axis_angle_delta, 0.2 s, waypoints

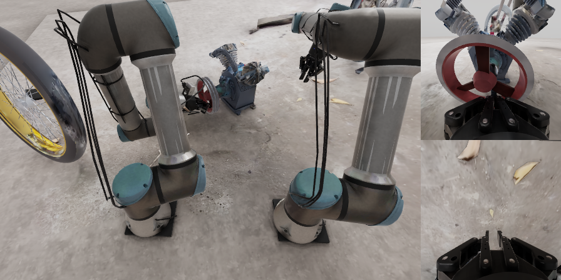R 665 -392 134, -15 25 -96, -86 -51 0, 25. L 535 66 67, 53 -68 -51, -79 -61 0, 0. Camera -334 -3 754, 68 6 -73, 5 -100 -3

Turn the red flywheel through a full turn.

right position: 0.0 0.0 0.0; gripper: 2.5
left position: -0.3 -0.3 0.1; rotation: 0.02 -0.91 -0.41 0.1; gripper: 0.0
